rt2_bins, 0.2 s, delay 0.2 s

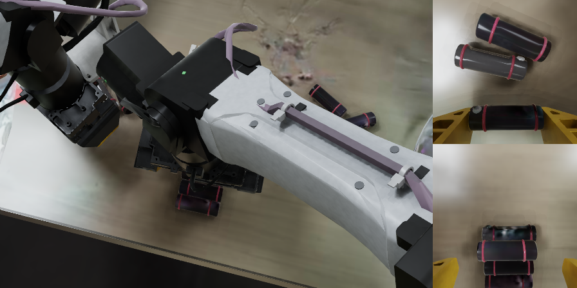R 263 42 53, 22 -4 -97, 1 -100 4, 83. L 298 203 31, 14 -11 -98, -51 -86 2, 50. Camera 2 0 703, 40 5 -92, 21 -98 4

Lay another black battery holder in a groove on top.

0 141 106 129 126 133 136 77 123 118 131 128 128 137 148
